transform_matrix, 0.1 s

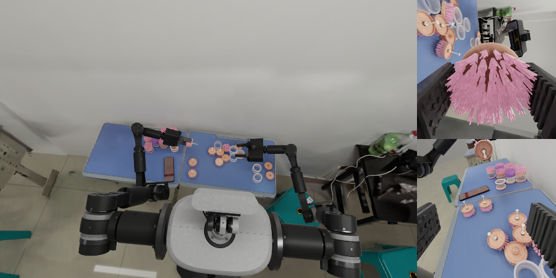R 484 -102 204, 4 96 -28, 97 -11 -23, 70. L 509 183 209, -3 -96 -27, -8 -27 96, 49. Camera -91 36 1301, 50 3 -87, 8 -100 1
right matrix: 0.245 0.969 0.039 0.484 0.262 -0.105 0.959 -0.102 0.933 -0.225 -0.280 0.204; gripper: 0.070
left matrix: 0.996 -0.082 -0.032 0.509 -0.052 -0.266 -0.963 0.183 0.070 0.961 -0.269 0.209; gripper: 0.049

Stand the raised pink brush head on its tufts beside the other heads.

right matrix: 0.125 0.991 0.036 0.480 -0.022 -0.034 0.999 -0.054 0.992 -0.126 0.017 0.220
left matrix: 0.999 -0.038 -0.030 0.496 -0.029 0.029 -0.999 0.155 0.038 0.999 0.028 0.226; gripper: 0.042
